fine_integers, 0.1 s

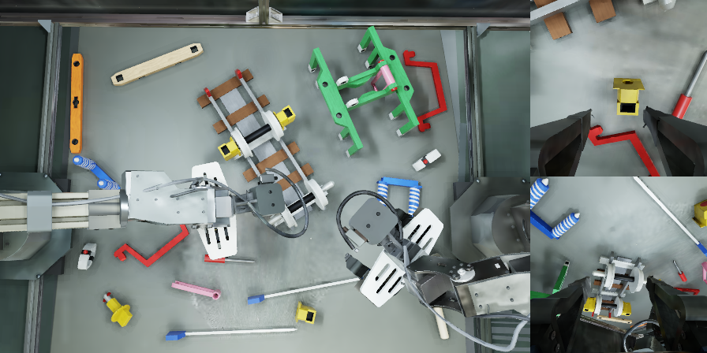R -20 -169 153, 25 32 -91, -76 65 2, 67. L 24 84 76, 0 0 -100, -97 -22 0, 43. Camera -4 0 845, 13 -1 -99, 1 -100 1
-2031,-16877,15327,-11396,25051,2714,6700,2413,8377,7560,24553,-19580,-27,4330

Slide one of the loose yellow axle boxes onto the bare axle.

-2026,-16893,15306,-11394,25052,2715,6700,2114,8543,7347,24472,-19691,-32,4366
